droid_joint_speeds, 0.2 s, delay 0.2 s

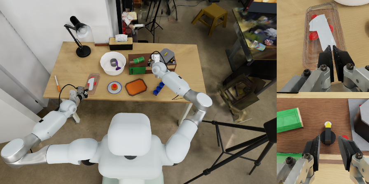R joints 23 54 -54 78 111 -32 43, 771 -133 162, 76 11 -64, 14 -99 -1, 30. L joints -8 5 58 -118 -91 16 -14, 518 378 103, 80 -13 -58, -16 -99 0, 3. Camera -146 -24 1243, 50 -1 -87, 2 -100 2

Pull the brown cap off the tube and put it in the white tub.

[0.00, 0.00, 0.00, 0.00, 0.00, 0.00, 0.00, 0.69, -0.14, -0.47, -0.16, 0.31, 0.17, 0.37, 0.33, 0.44]
